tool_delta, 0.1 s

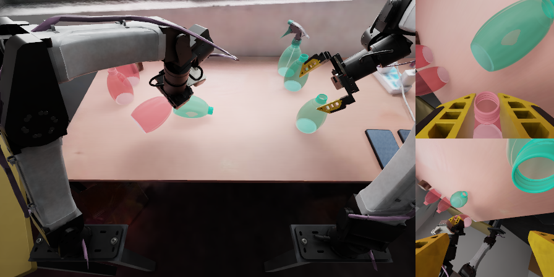R 273 370 423, -71 71 4, 44 49 -76, 94. L -110 422 455, -23 89 39, 64 44 -63, 24. Camera 545, -1 81 59, 100 1 0

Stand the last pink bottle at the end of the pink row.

R477481501507502468501 L507472487495522490495
